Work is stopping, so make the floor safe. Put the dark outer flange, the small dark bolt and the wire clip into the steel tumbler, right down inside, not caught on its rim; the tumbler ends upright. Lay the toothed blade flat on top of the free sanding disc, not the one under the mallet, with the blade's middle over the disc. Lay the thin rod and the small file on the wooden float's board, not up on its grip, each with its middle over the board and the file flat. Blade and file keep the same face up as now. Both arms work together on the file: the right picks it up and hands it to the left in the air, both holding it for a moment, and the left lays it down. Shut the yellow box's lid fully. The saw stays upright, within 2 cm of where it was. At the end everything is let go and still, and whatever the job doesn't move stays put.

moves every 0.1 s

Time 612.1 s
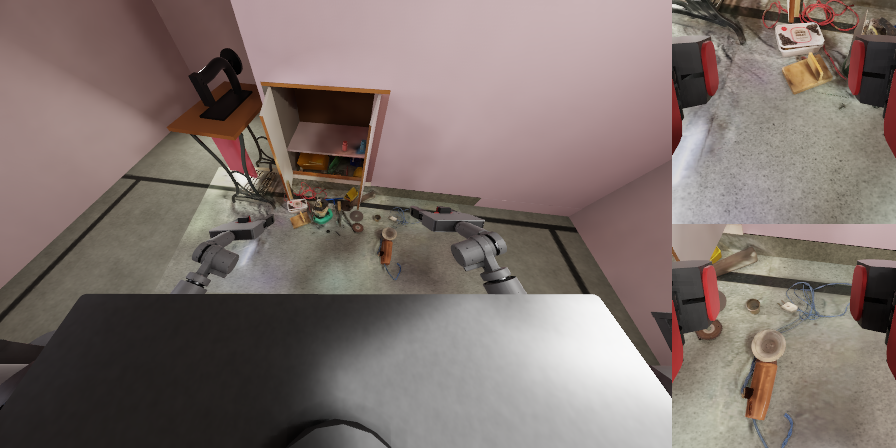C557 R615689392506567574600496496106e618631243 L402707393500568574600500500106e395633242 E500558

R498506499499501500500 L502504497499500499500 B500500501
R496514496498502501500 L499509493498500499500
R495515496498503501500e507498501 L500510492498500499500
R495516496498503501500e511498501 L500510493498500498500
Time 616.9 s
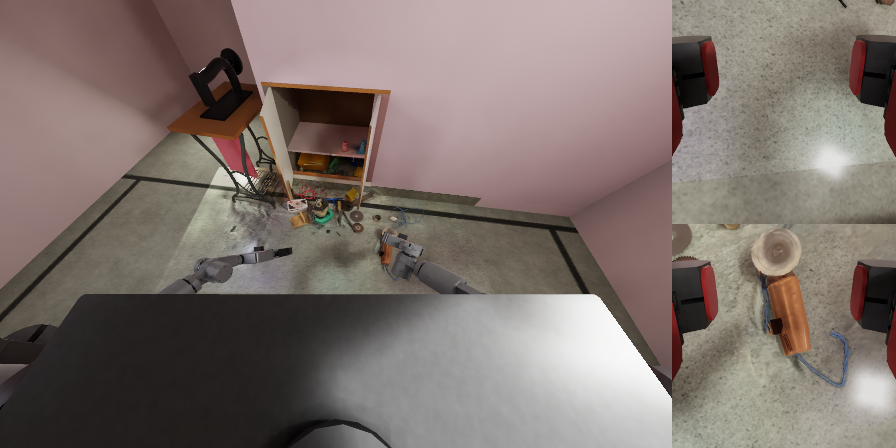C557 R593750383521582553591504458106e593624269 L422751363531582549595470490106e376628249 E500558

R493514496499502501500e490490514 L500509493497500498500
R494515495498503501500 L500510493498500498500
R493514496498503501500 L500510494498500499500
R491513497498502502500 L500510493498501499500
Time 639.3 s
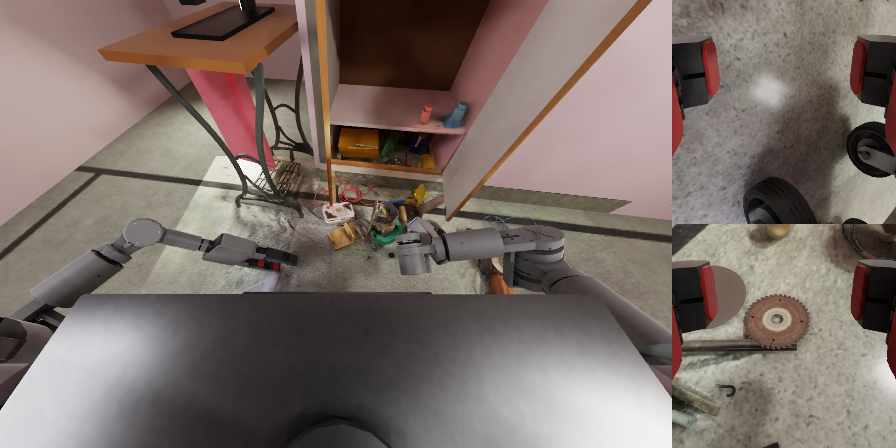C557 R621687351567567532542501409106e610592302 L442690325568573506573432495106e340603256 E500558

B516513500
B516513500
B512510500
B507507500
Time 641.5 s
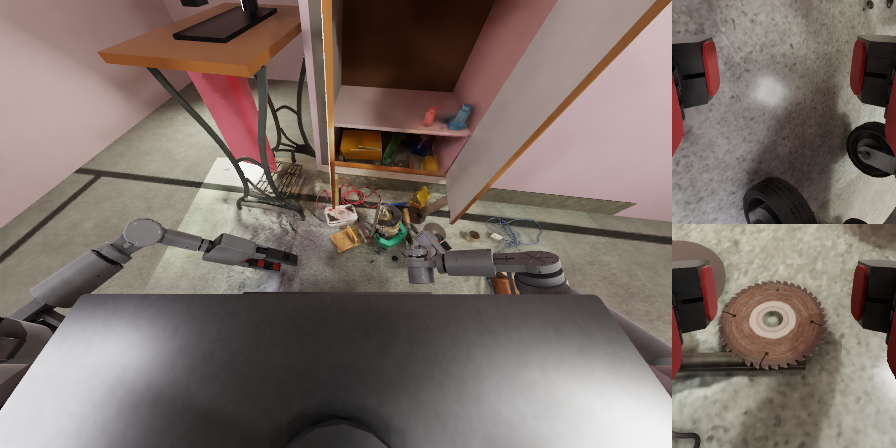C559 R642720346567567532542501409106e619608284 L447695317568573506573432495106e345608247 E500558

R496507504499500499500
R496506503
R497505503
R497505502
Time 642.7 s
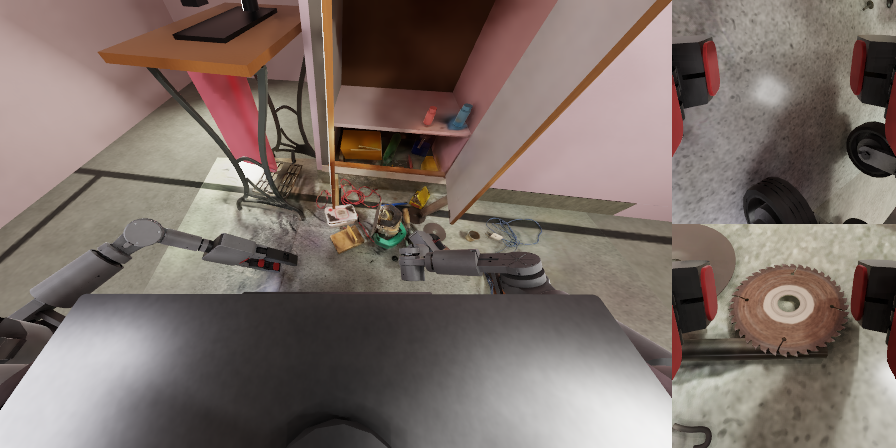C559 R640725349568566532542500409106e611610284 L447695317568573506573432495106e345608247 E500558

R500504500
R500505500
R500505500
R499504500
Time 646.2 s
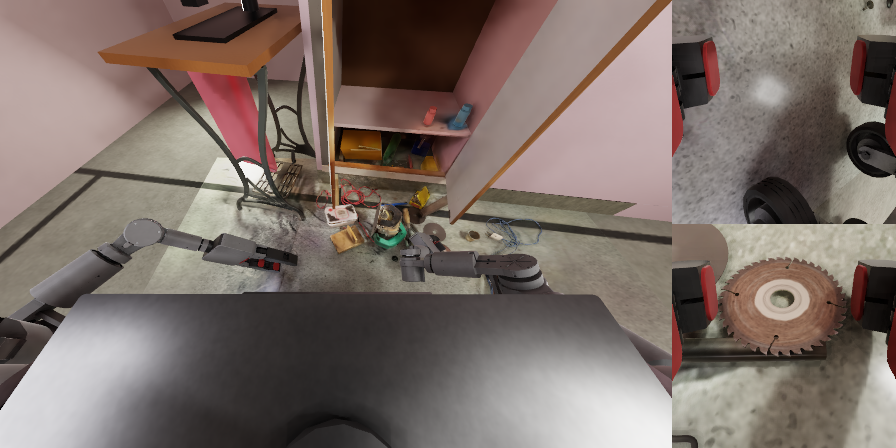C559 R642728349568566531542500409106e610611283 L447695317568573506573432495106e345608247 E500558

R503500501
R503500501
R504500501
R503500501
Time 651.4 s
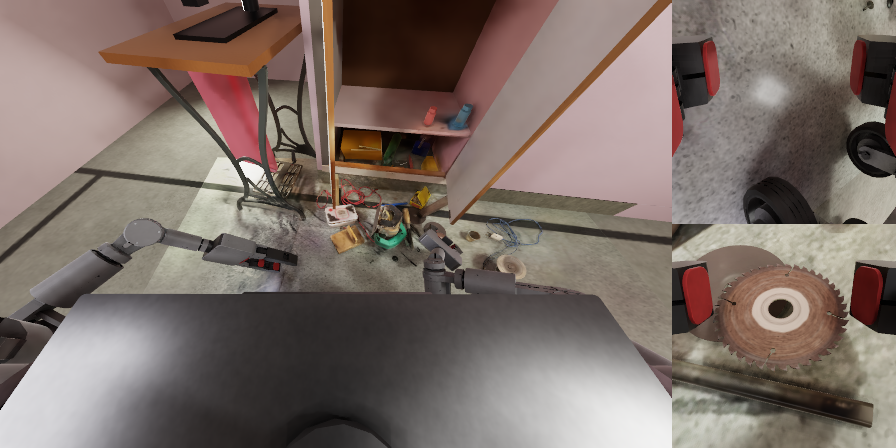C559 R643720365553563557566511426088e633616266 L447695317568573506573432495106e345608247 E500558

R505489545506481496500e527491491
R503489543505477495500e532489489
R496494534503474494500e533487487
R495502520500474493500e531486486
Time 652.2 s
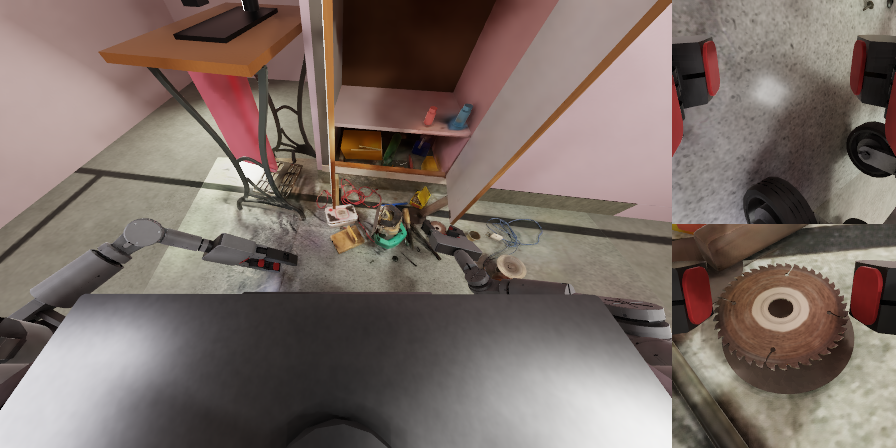C559 R641720381521557579596501473088e652608258 L447695317568573506573432495106e345608247 E500558

hold
hold
hold
hold
R501502501
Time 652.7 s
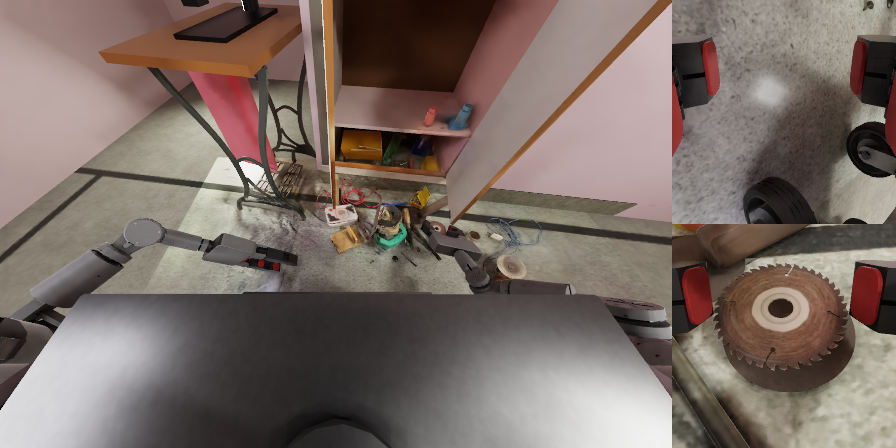C559 R641720381521557580597500474088e652608258 L447695317568573506573432495106e345608247 E500558

R502504501
R503505500
R502505500
R501505500
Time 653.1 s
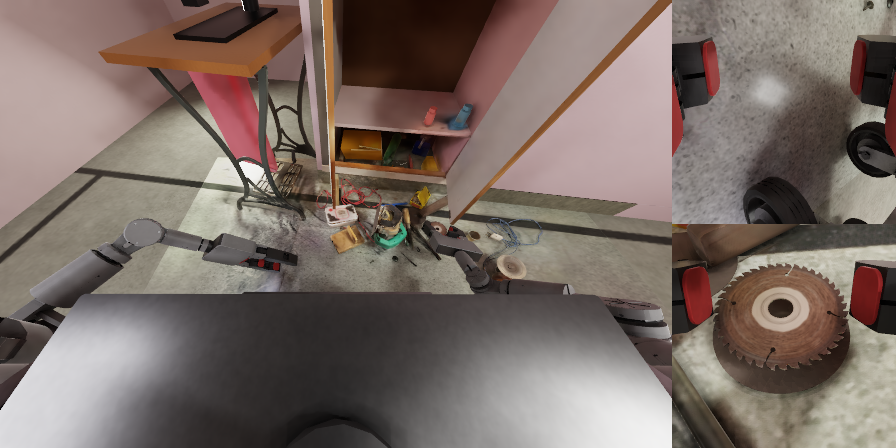C559 R643722381521557580597500474088e652608258 L447695317568573506573432495106e345608247 E500558

R500503500
R501503501
R501504501
R501504501
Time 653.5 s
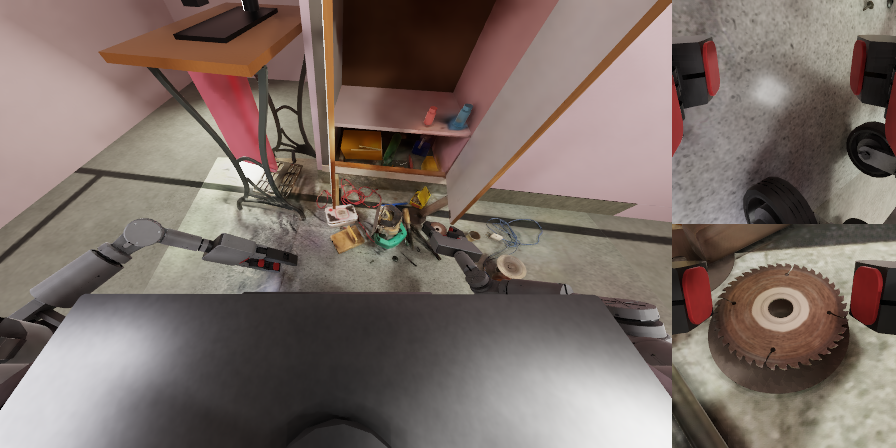C559 R643723382521557580597500474088e651609258 L447695317568573506573432495106e345608247 E500558

R501504500
R502504500
R501504500
R500504500
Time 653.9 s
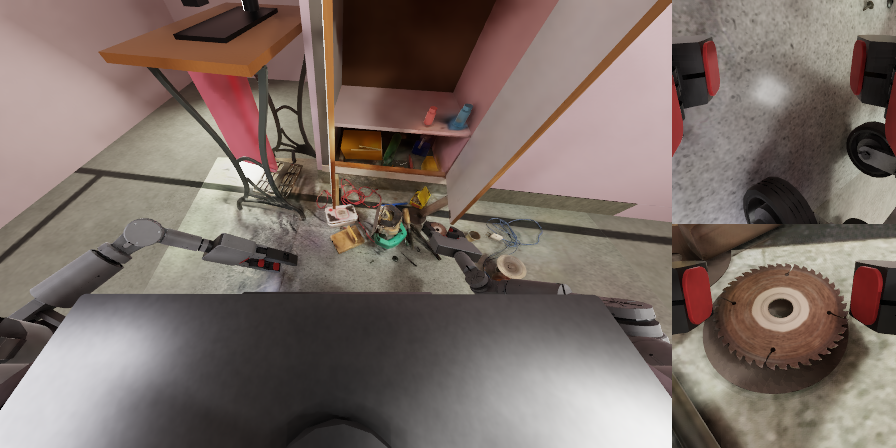C559 R644724382521557580597500474088e650609259 L447695317568573506573432495106e345608247 E500558

R500504500
R500504500
R500502500
hold
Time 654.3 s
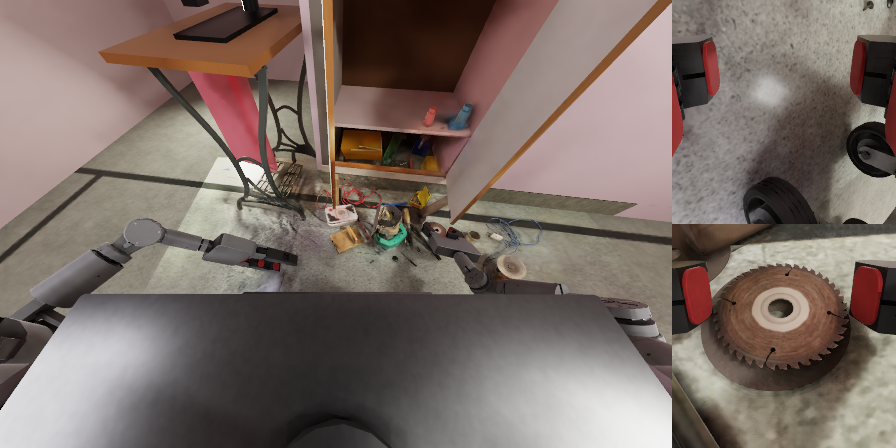C559 R644726382521557580597500474088e649610259 L447695317568573506573432495106e345608247 E500558

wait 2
R500502500
R499503500
R499503500
R499502500
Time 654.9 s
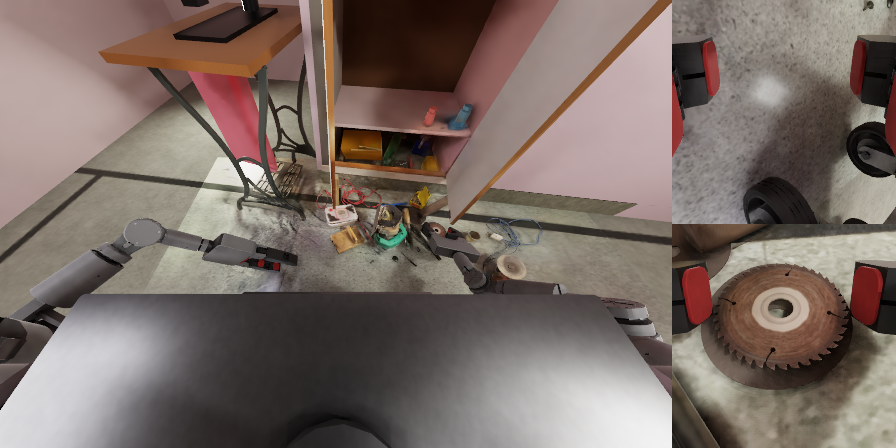C559 R643726382521557580597500474088e649610259 L447695317568573506573432495106e345608247 E500558

R500502500
R500503500
R500503500
R500503500
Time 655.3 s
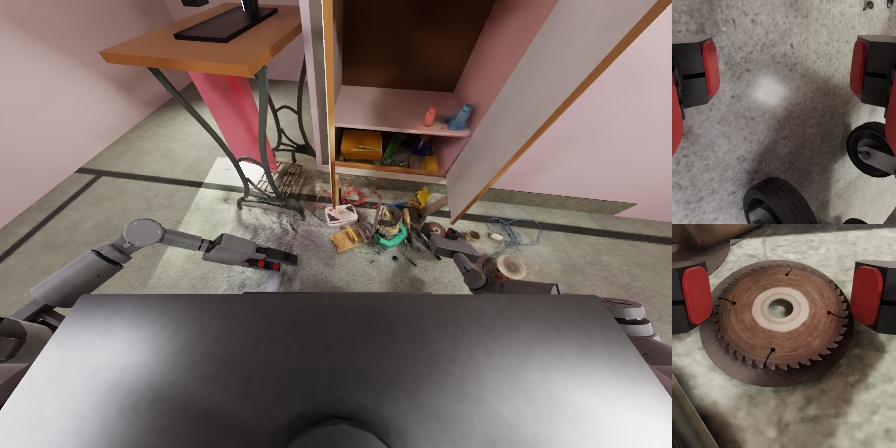C559 R644727382521557580597500474088e648611259 L447695317568573506573432495106e345608247 E500558

R500503500
R499503500
R499502500
R500502500
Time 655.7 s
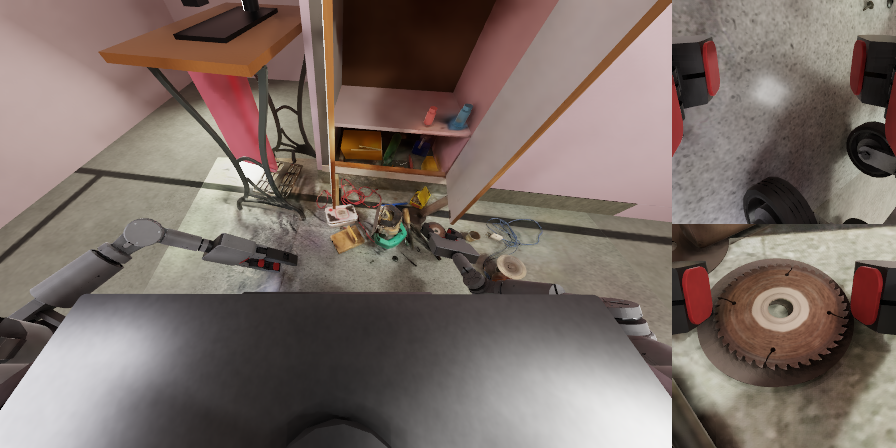C559 R644728382521557580597500474088e647611259 L447695317568573506573432495106e345608247 E500558

R500503500
R500503500
R500500500
R500500500
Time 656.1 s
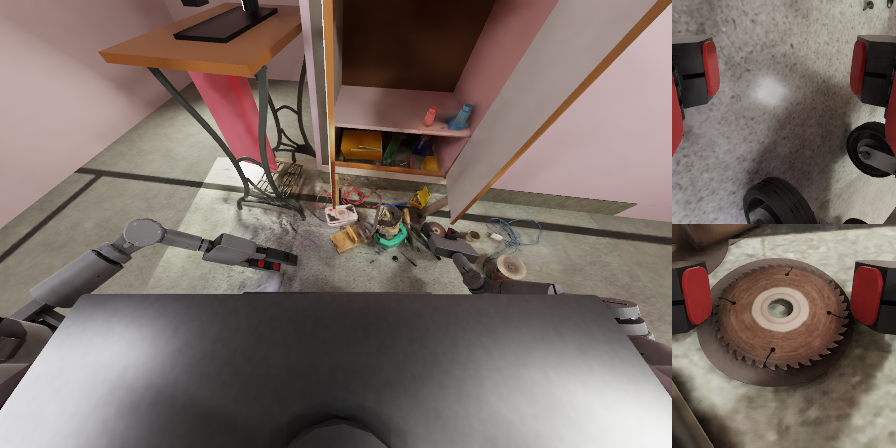C559 R644728382521556580596501474088e647612259 L447695317568573506573432495106e345608247 E500558

hold
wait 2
R500499500
R500497500
R500498500500500500533
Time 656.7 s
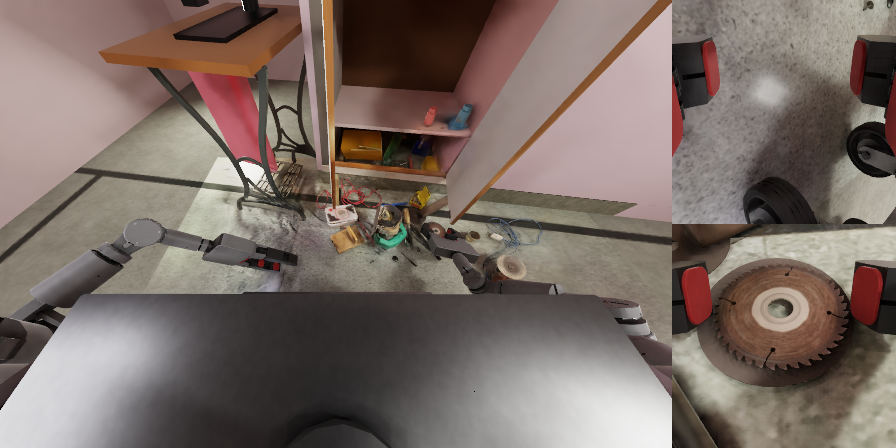C559 R643728382521557580597500474088e647611259 L447695317568573506573432495106e345608247 E500558

R501499500500500500534
R500500500500500500528
hold
hold
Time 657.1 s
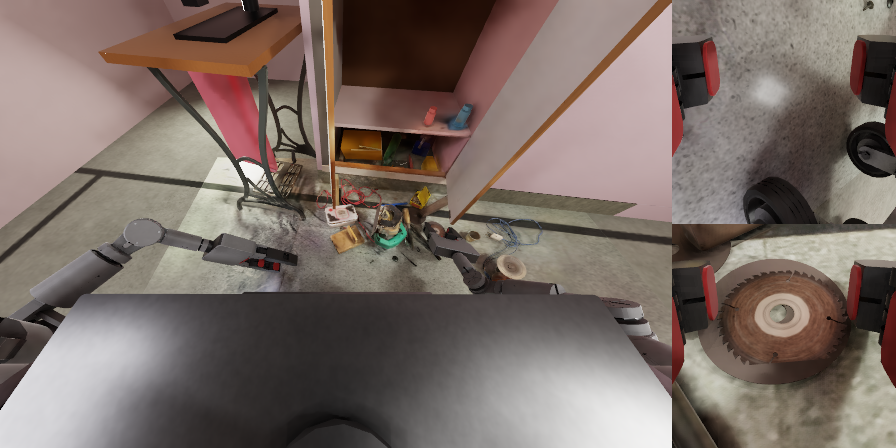C559 R643727382521556580597501474106e648611259 L447695317568573506573432495106e345608247 E500558

hold
R500498500
R500497500
R500493497
R499489495
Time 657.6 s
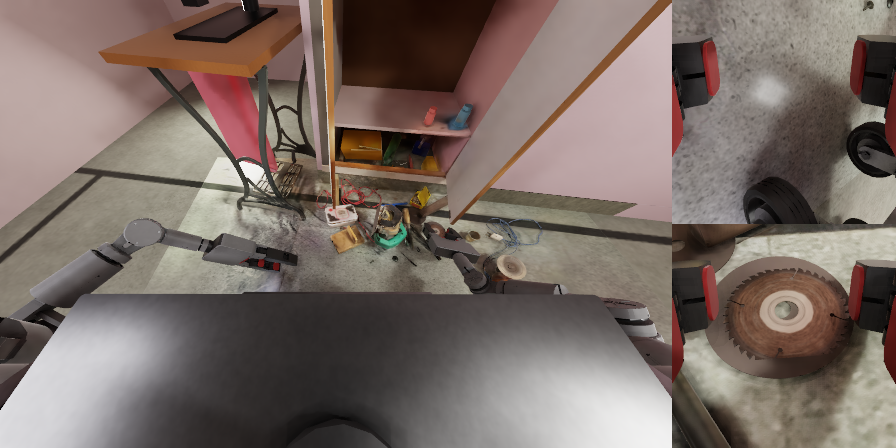C559 R642726381520557579597500475106e649610258 L447695317568573506573432495106e345608247 E500558

R497487491
R498484488
R499490492
R501497498
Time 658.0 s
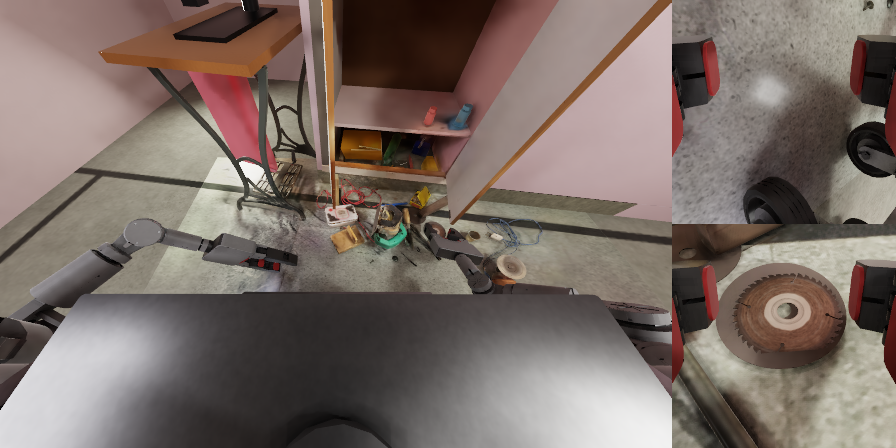C559 R641722377520557579597500475106e653608256 L447695317568573506573432495106e345608247 E500558

hold
hold
hold
R499498495500501501460
R498496490500500500460
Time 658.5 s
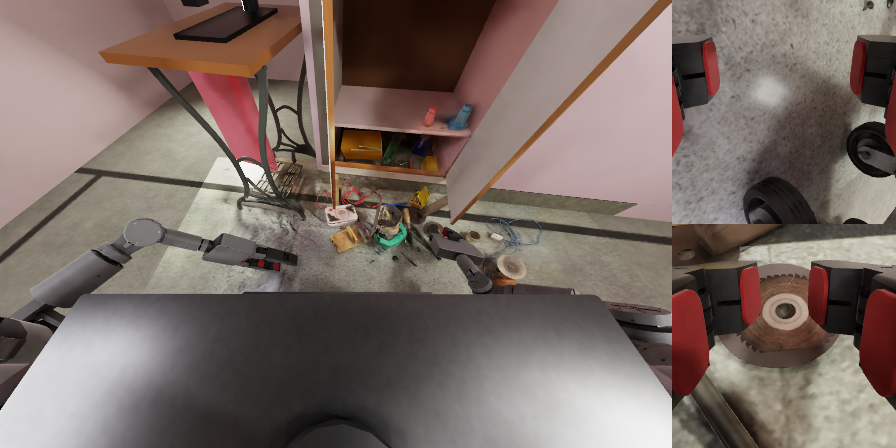C559 R642721377521557579597501474045e654608256 L447695317568573506573432495106e345608247 E500558

R498496489500500500460
R499496490500500500460
R499496491500500500496
R499497491500500500475
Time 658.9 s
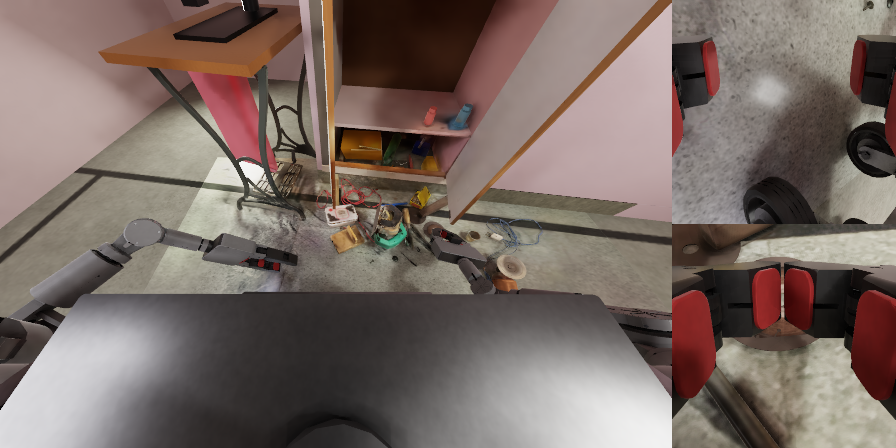C559 R641719372520557579597501474003e656607253 L447695317568573506573432495106e345608247 E500558

R498497493
R498497493
R499498494
R500498494
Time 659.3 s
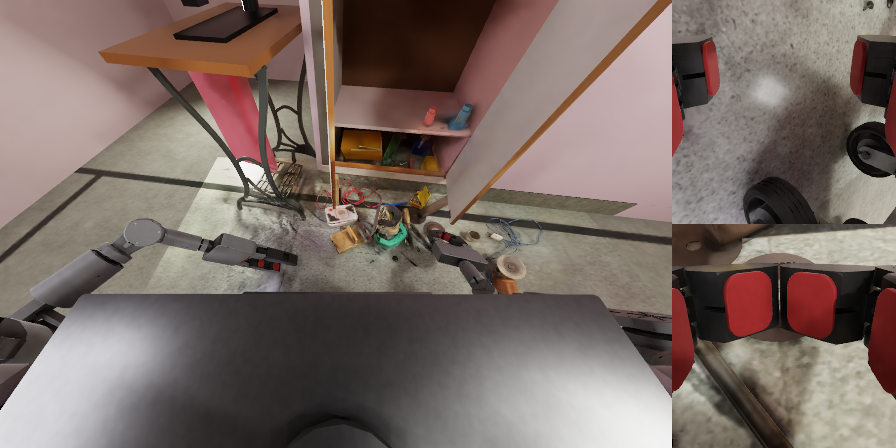C559 R640718369520557579597501474002e657606252 L447695317568573506573432495106e345608247 E500558

R499498495
R499498495
R499498496
R500499497
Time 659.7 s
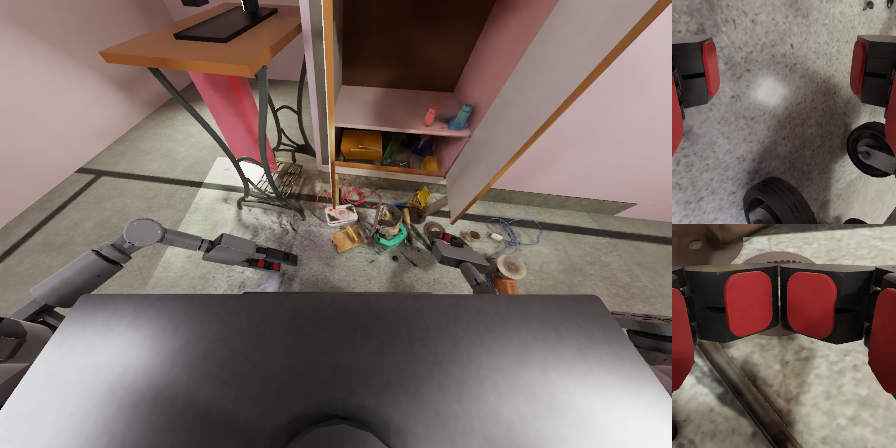C559 R640717367520557579597501474002e658606250 L447695317568573506573432495106e345608247 E500558

R500499497
R500499497
R499499496
R499499496
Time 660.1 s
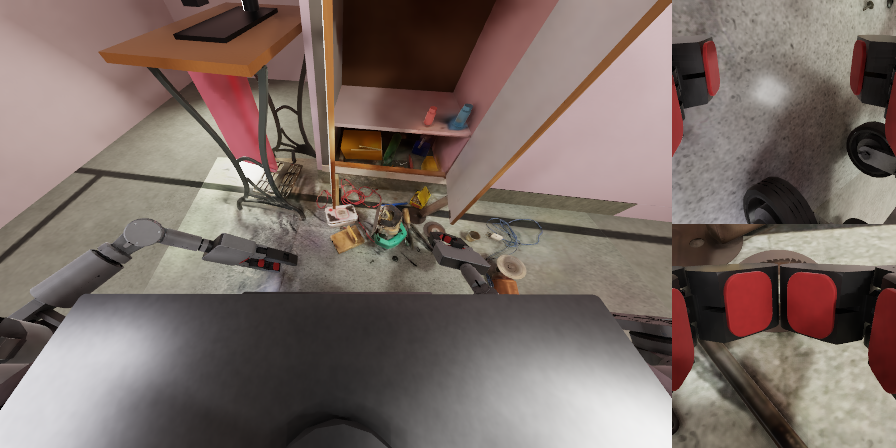C559 R639717366521557579597501474002e658605250 L447695317568573506573432495106e345608247 E500558

R499498496
R499498496
R499499497
R500499497
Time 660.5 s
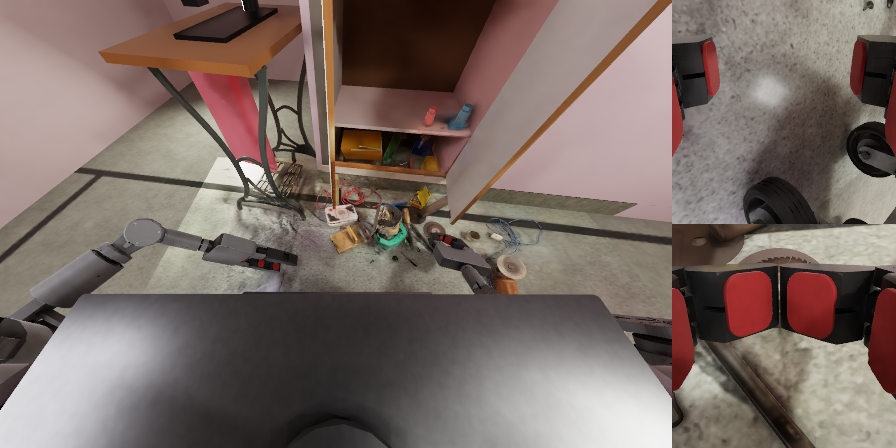C559 R639716364520557579597501474002e659605249 L447695317568573506573432495106e345608247 E500558

R500498496
R500499498
hold
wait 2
R493496500501501500500e497504499
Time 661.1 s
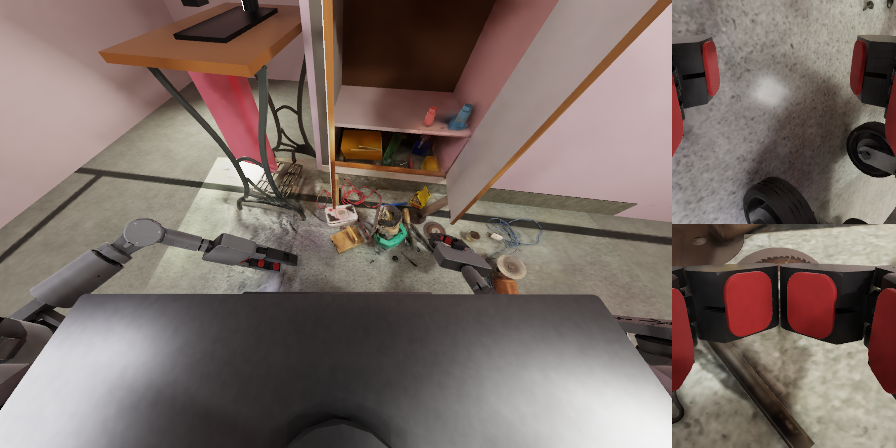C559 R639716363520557579597501474002e659605248 L447695317568573506573432495106e345608247 E500558

R479485501502502501500e491511494
R468474498502504501500e486518489
R468469491500507501500e481523484
R480473483498509501500e479523481
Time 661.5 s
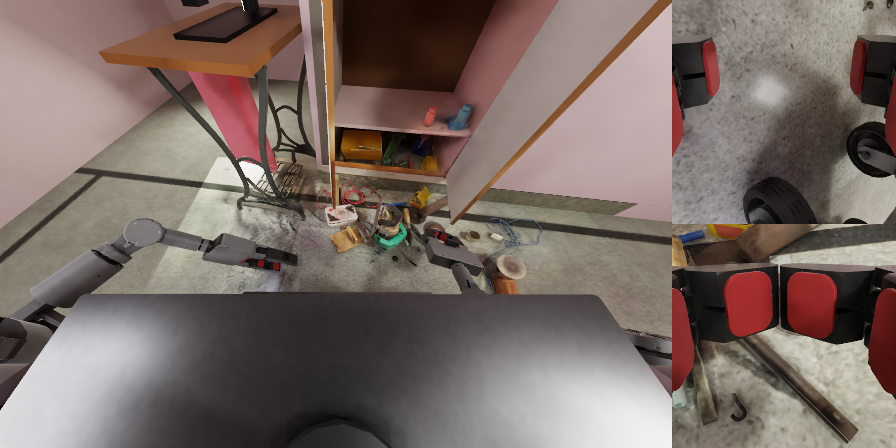C559 R627704362526556579595502467002e653612244 L447695317568573506573432495106e345608247 E500558

R492481479496509501500e482519482
R498491482496506501500e488512487
R501498492e496504494
hold
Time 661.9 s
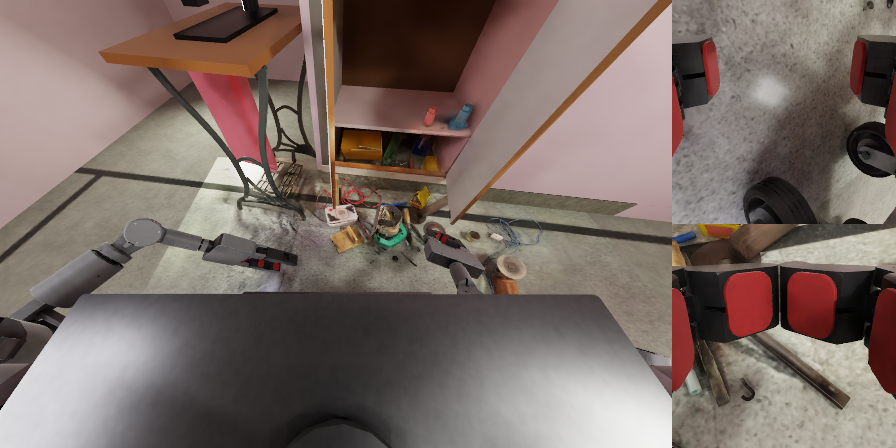C559 R626700357531559575592502461002e649617239 L447695317568573506573432495106e345608247 E500558

hold
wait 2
R500499503e499501504
R501495510498501500500e498500512
R500490519496502501500e496499523
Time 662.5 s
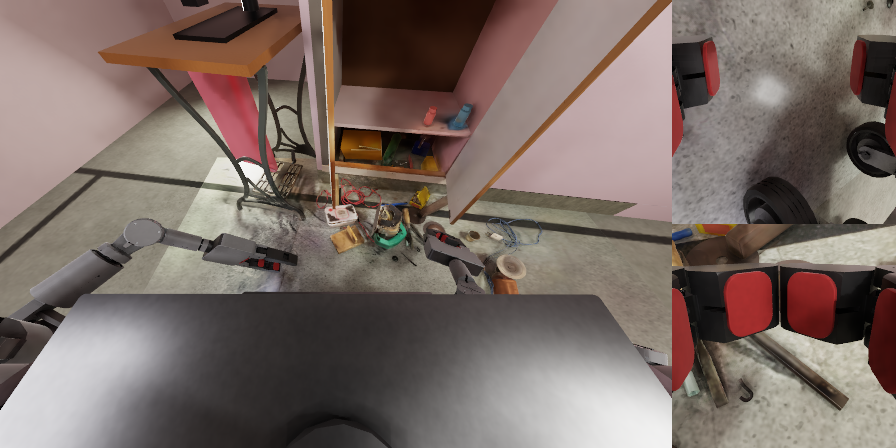C559 R626700357531560573592501460002e649617241 L447695317568573506573432495106e345608247 E500558

R496486525494502502500e495496531
R490481528493501503500e495493537
R482479526493498503500e496490537
R476478523493496504500e496488536
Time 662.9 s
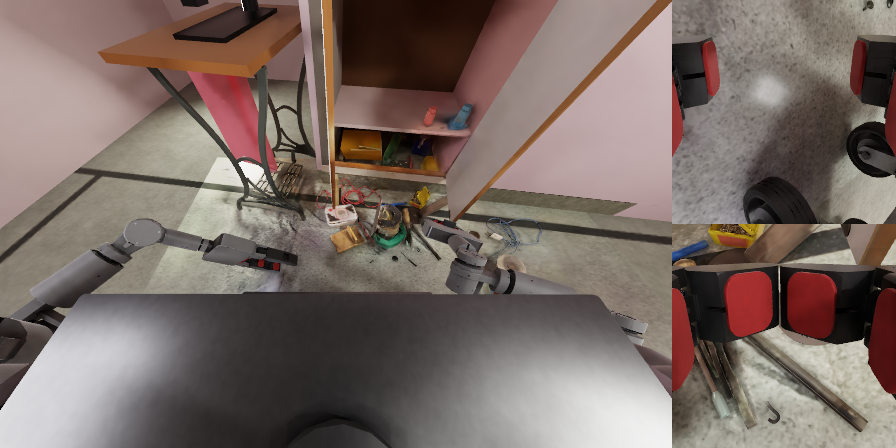C559 R621691370529569566592500461002e646613256 L447695317568573506573432495106e345608247 E500558

R474479517493495504500e496488531
R476482512494495503500e497489525
R483488507497496502500e498493516
R494495503e500497506
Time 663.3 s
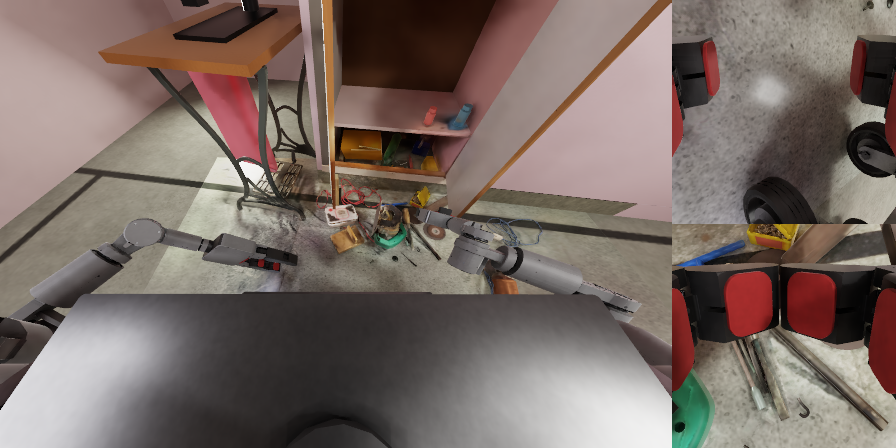C559 R612684375522574564594501466002e645609265 L447695317568573506573432495106e345608247 E500558

hold
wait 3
B506500500
B511500500
B515499500
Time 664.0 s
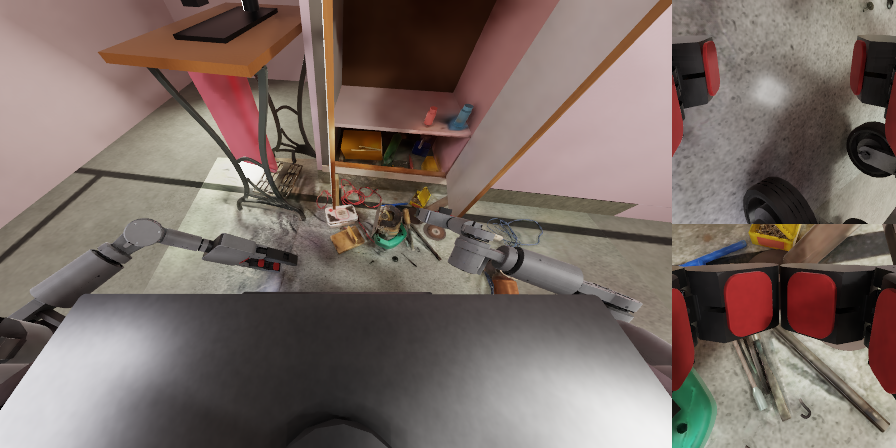C559 R613684375522574564594501466002e646609266 L447695318568573506573432495106e345608247 E500558

B518499500
B519499500
B520499500
B520498500
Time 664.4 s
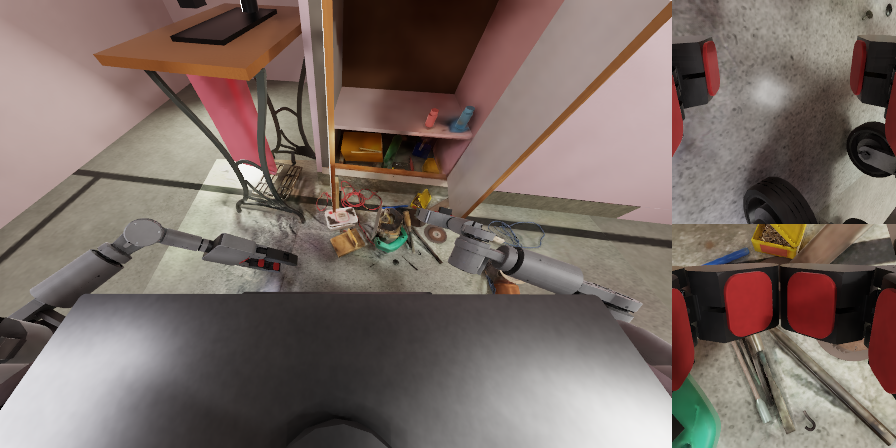C558 R610680380523574563593501464002e641605270 L443690326569573505573432493106e340603258 E500558

B520498500
B520498500
B519498500
B519498500
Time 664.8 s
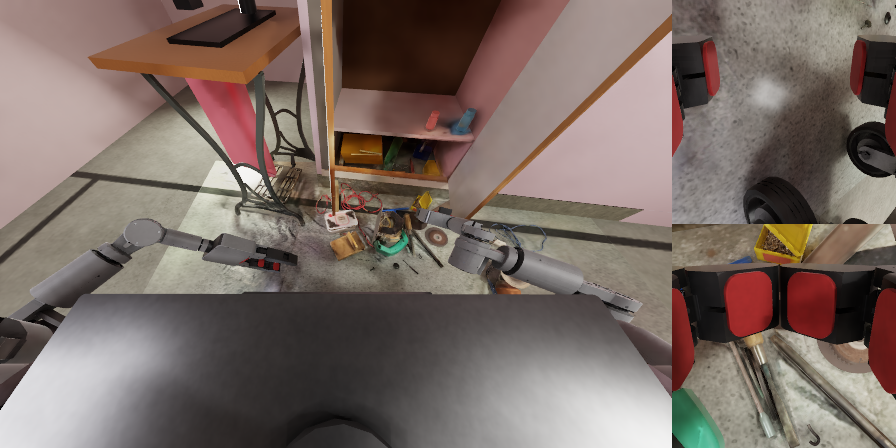C558 R612684374523574563594501465002e644609265 L445694319569573505573432494106e343607250 E500558

B519497500
B520497500
B520497500
B520498500
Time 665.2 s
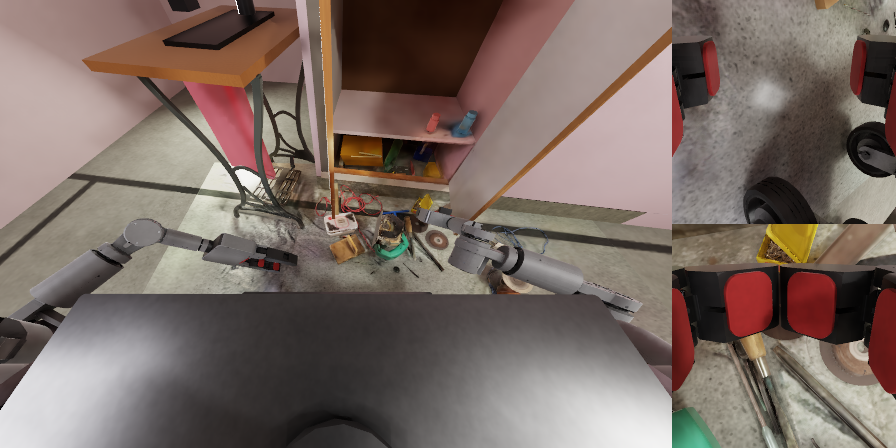C558 R610682381521574564594501467002e644607272 L445693322568573507573432495106e344606251 E500558

B520498500
B520498500
B519498500
B519498500
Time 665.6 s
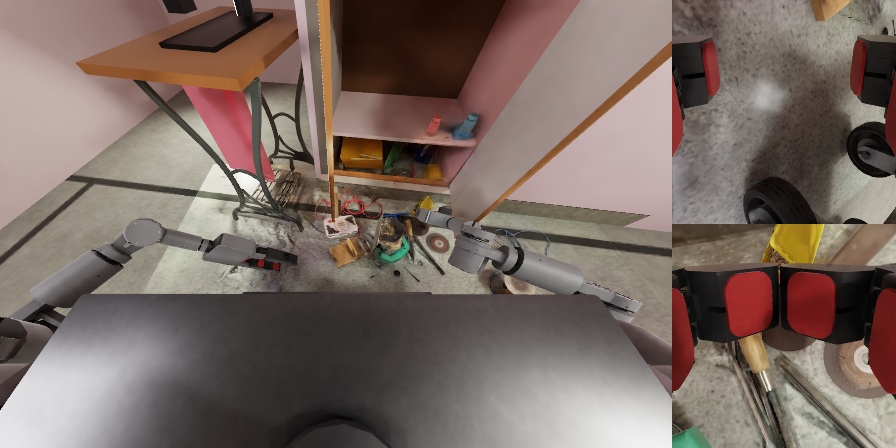C558 R610681378522574564594501467002e643606269 L444692321568573506573432495106e342605251 E500558

B519498500
B520498500
B520497500
B520497500
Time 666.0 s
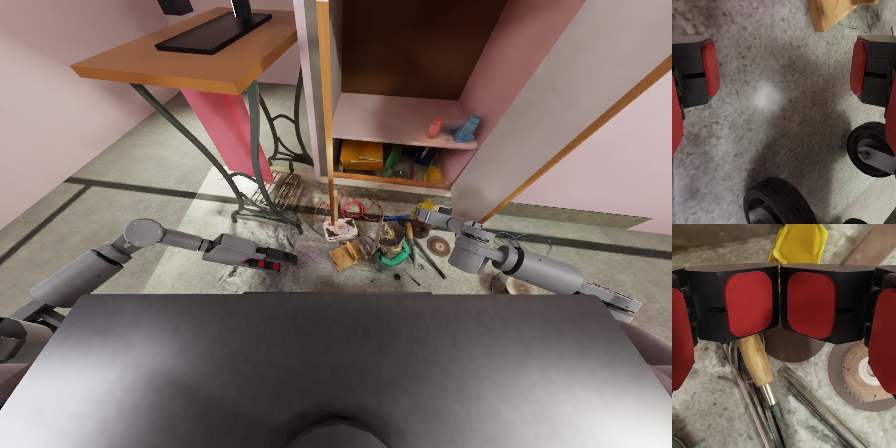C557 R610683380522574563594501466002e642608270 L444694323568573506573432494106e342607254 E500558

B520497500
B520498500
B519498500
B519498500
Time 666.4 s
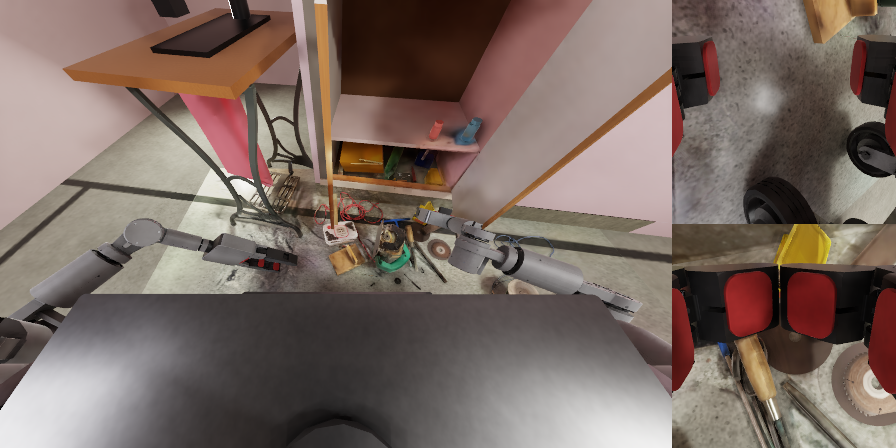C557 R609683380522574563594501466002e642608271 L443694323568573506573432495106e341607253 E500558

B519498500
B515498500
B510498500
B505499500
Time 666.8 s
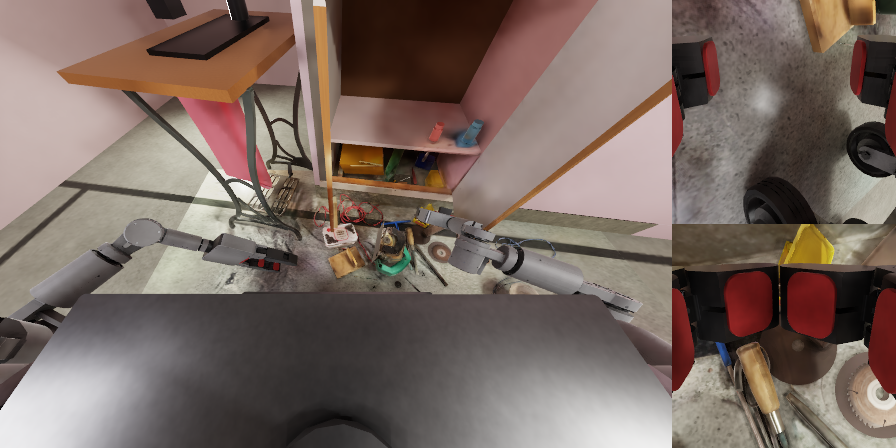C557 R610682379522574563594501465002e642607269 L444693323569573505573432494106e341606254 E500558

hold
hold
hold
R503504505
R505507509
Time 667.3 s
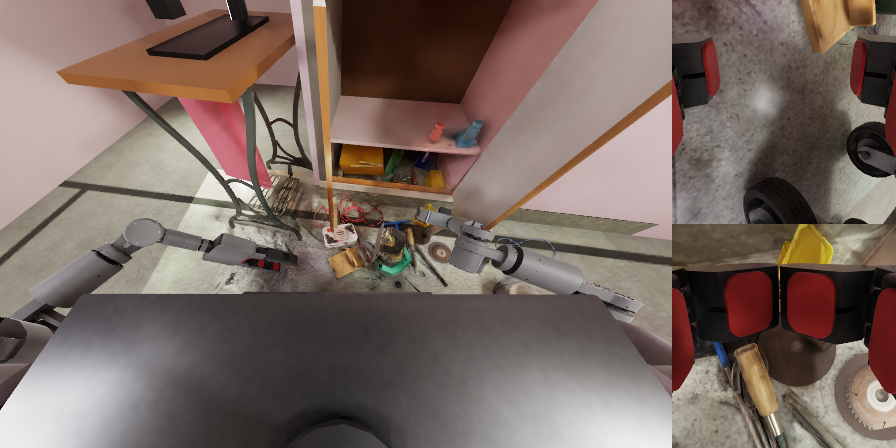C558 R611687374524574563593501464002e640611263 L442697320569573505573432493106e339610252 E500558

R506507510
R505507510
R506508510
R504505507
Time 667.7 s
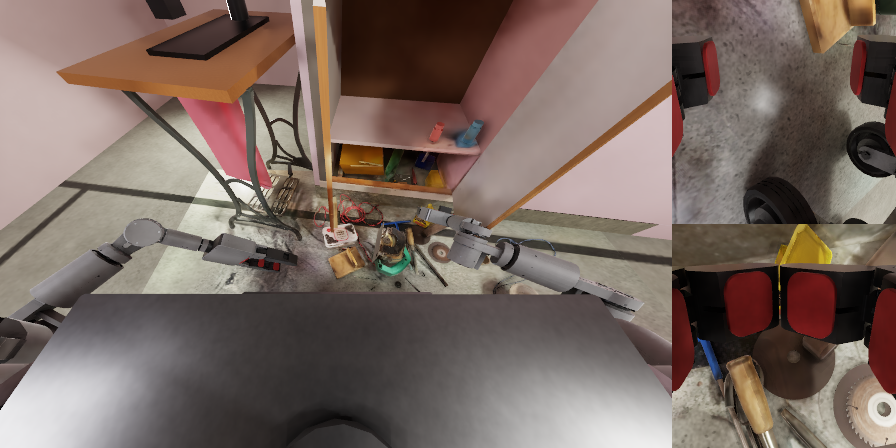C557 R613690377524574563593501464002e640610264 L442697320569573505573432493106e339610252 E500558

R504505507
R505506509
R506507510
R506508510
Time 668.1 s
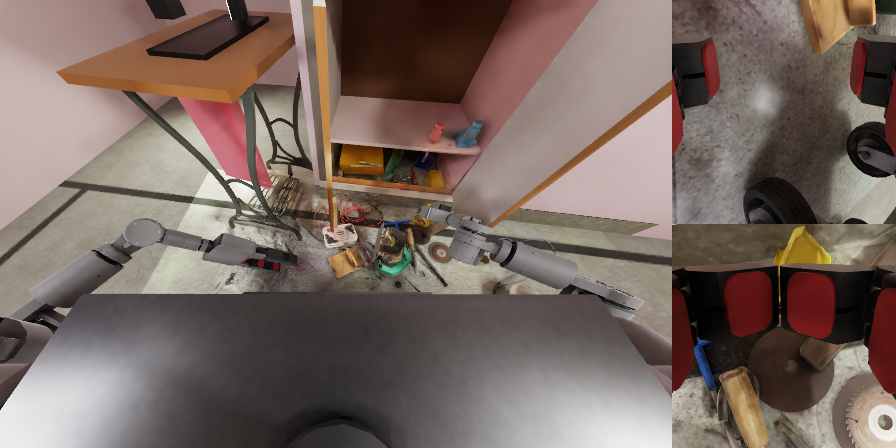C557 R616693381524574563593501463002e640610264 L442697320569573505573432493106e339610252 E500558

R506508510
R504504507
R503505507
R505507509
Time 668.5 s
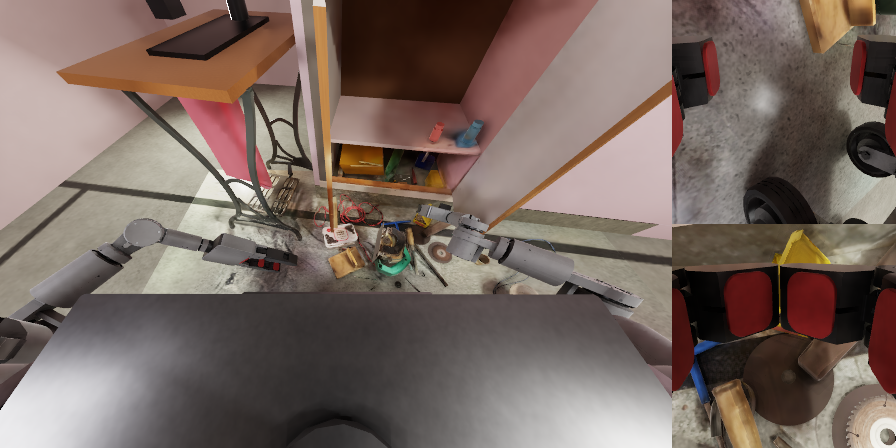C557 R618696385524574563593501463002e640610265 L442697320569573505573432493106e339610252 E500558

R506508511
R506507511
R506507510499500499500
R504505506
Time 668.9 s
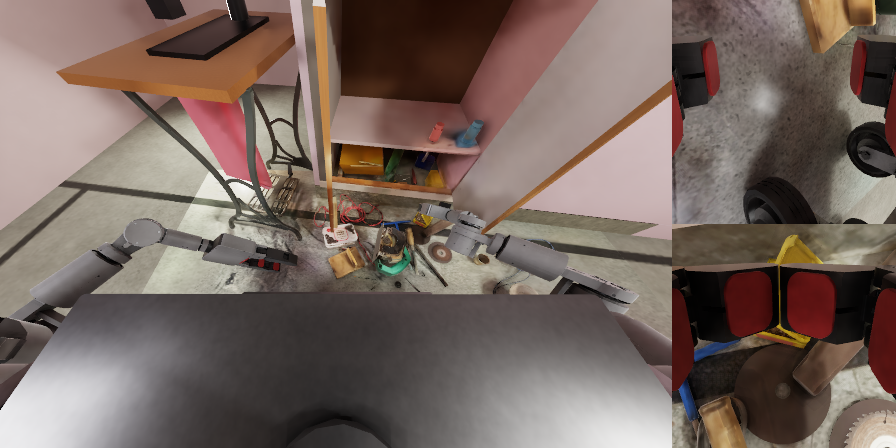C557 R621699389525575562593500463002e639609267 L442697320569573505573432493106e339610252 E500558

R503505507
R505507509
R506507511
R505507511
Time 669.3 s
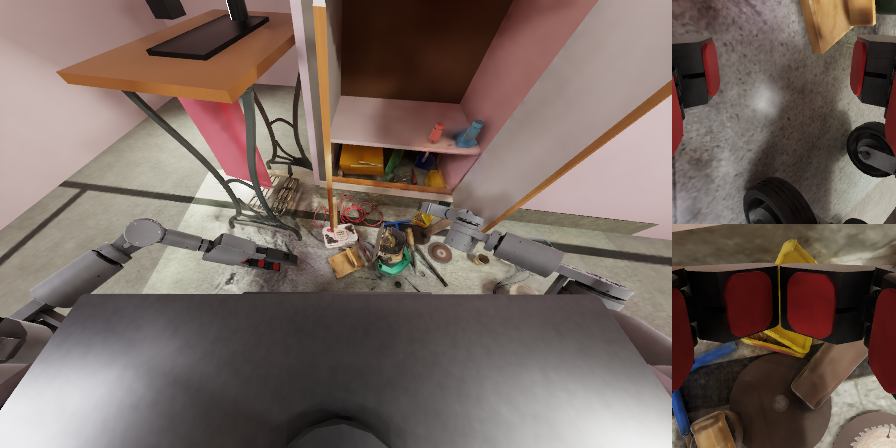C557 R623701392525575562593499463002e637609269 L442697320569573505573432493106e339610252 E500558

R505507511
R504505507
R503506506
R503508507
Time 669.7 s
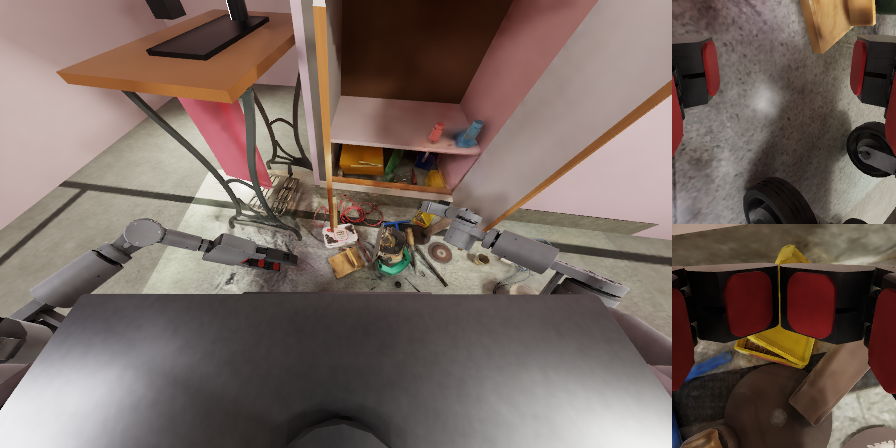C557 R625704395525575562593500463002e636609270 L442697320569573505573432493106e339610252 E500558

R503508507
R503507506
R503507505
R502506505
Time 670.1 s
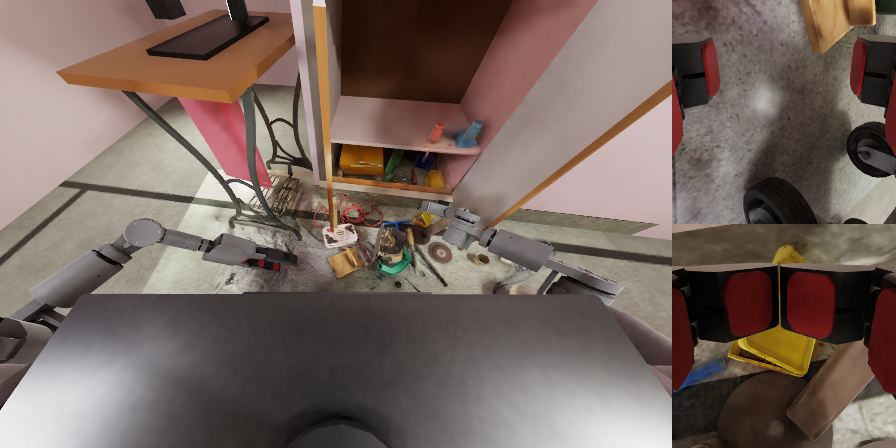C557 R627707398525575562593500463002e634609271 L442697320569573505573432493106e339610252 E500558

R500506503
R500506502
R499506502
R499506501
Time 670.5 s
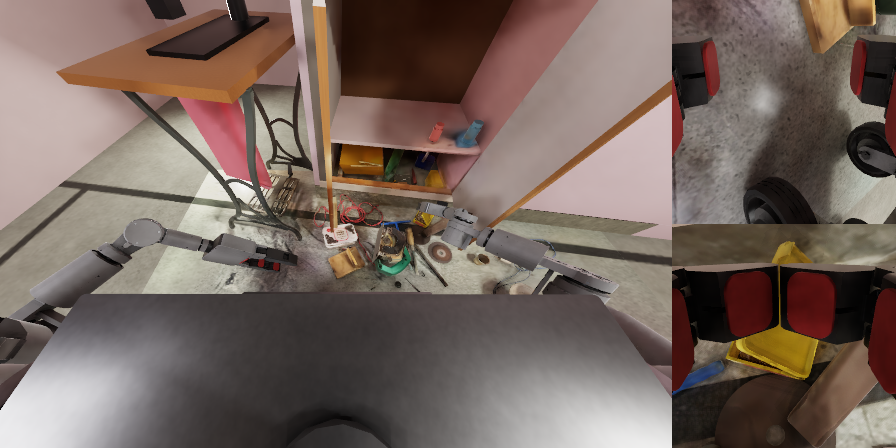C557 R627710399525575562593500463002e633609272 L442697320569573505573432493106e339610252 E500558

R499505501
R500504501
R500504501
R500504500
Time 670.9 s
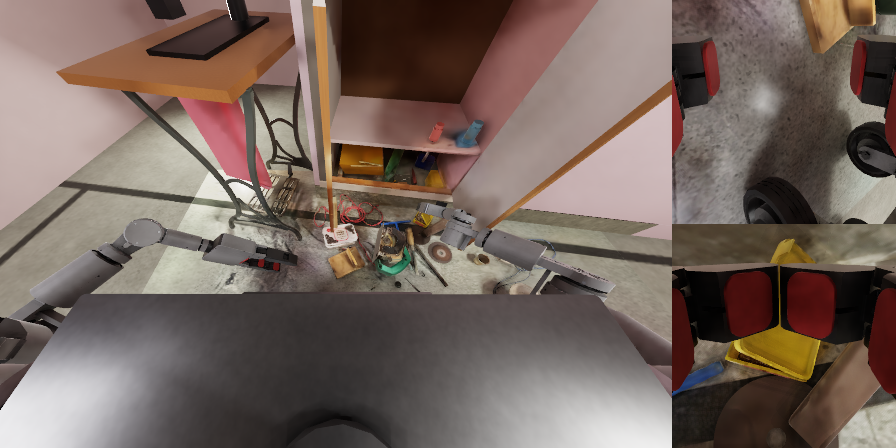C557 R627711399525575562593500463002e632610272 L442697320569573505573432493106e339610252 E500558

R499504500
R499504500
R500504501
R500504501
